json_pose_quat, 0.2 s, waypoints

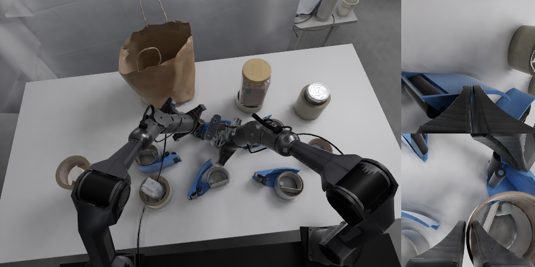R 329 -33 87, 25 43 -87, 87 -49 0, 6. L 424 11 71, 31 -60 -74, 31 -67 67, 0. Camera 15 14 871, 42 1 -91, -11 -99 -6
{"right": {"position": [0.329, -0.033, 0.087], "rotation": [0.130, -0.835, -0.486, -0.223], "gripper": 0.006}, "left": {"position": [0.424, 0.011, 0.071], "rotation": [0.349, 0.910, 0.206, 0.091], "gripper": 0.000}}

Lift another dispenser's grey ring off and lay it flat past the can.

{"right": {"position": [0.333, -0.036, 0.117], "rotation": [0.130, -0.838, -0.479, -0.226], "gripper": 0.000}, "left": {"position": [0.419, 0.013, 0.057], "rotation": [0.336, 0.917, 0.202, 0.073]}}
